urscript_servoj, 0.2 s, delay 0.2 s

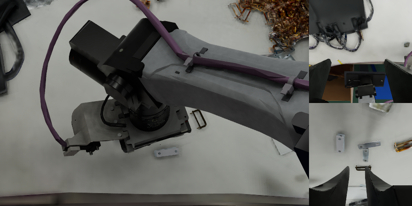R joints 54 109 75 -58 -2 -54, 205 -19 42, -4 0 -100, 95 30 -4, 25. L joints 12 86 110 -88 5 9, 270 305 306, 44 0 -90, 2 -100 1, 87. Camera 0 -2 703, 35 2 -94, 0 -100 -2
servoj([0.9422, 1.9070, 1.3152, -1.0085, -0.0315, -0.9350]) # right
rq_move(182) # right
servoj([0.2051, 1.5013, 1.9200, -1.5431, 0.0905, 0.1555]) # left
rq_move(0) # left

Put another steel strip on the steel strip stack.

servoj([0.9238, 1.9381, 1.2899, -0.9267, 0.0003, -0.9595]) # right
